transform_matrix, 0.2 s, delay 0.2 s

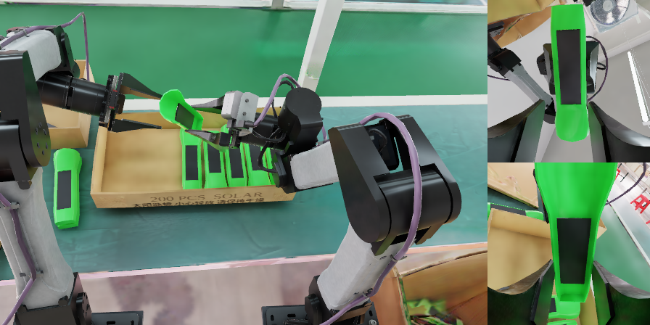R 329 18 190, 20 98 5, 84 -20 50, 41. L 330 84 207, -2 -95 -32, 80 -20 56, 47. Camera -124 3 718, 56 -11 -82, -6 -99 9
right matrix: -0.501 0.843 0.196 0.329 0.054 -0.196 0.979 0.018 0.864 0.501 0.053 0.190; gripper: 0.041
left matrix: 0.594 0.804 -0.016 0.330 0.246 -0.201 -0.948 0.084 -0.766 0.560 -0.317 0.207; gripper: 0.047

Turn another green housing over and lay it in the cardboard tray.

right matrix: -0.554 0.813 0.178 0.325 0.039 -0.188 0.981 0.021 0.832 0.550 0.073 0.198; gripper: 0.028
left matrix: 0.580 0.814 -0.016 0.329 0.243 -0.192 -0.951 0.084 -0.778 0.548 -0.309 0.209; gripper: 0.046
